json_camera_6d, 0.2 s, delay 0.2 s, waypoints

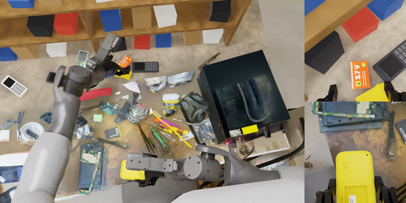R -40 214 839, -64 20 74, 8 -95 32, 60. L -120 -141 978, 38 -34 86, 84 52 -17, 72. Camera 931, 0 -31 -95
{"right": {"position": [-0.040, 0.214, 0.839], "rotation": [-0.765, -0.259, -0.590, 0.077, -0.946, 0.315], "gripper": 0.060}, "left": {"position": [-0.120, -0.141, 0.978], "rotation": [0.388, -0.784, -0.484, 0.838, 0.519, -0.168], "gripper": 0.072}}

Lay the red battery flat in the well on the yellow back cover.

{"right": {"position": [-0.044, 0.216, 0.847], "rotation": [-0.763, -0.259, -0.593, 0.078, -0.946, 0.314], "gripper": 0.049}, "left": {"position": [-0.116, -0.143, 0.985], "rotation": [0.385, -0.783, -0.489, 0.839, 0.518, -0.169], "gripper": 0.039}}
